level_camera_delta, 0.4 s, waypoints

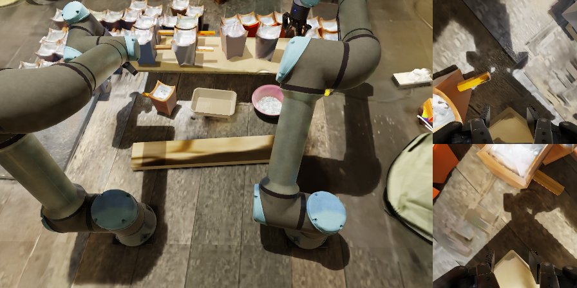R 329 761 969, -2 100 -3, 67 0 -74, 47. L -371 762 792, 23 95 21, -68 0 73, 51. Camera 937, -1 87 49, 100 1 0

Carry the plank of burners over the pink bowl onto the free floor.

R498514547500500500471 L509511551501501499467
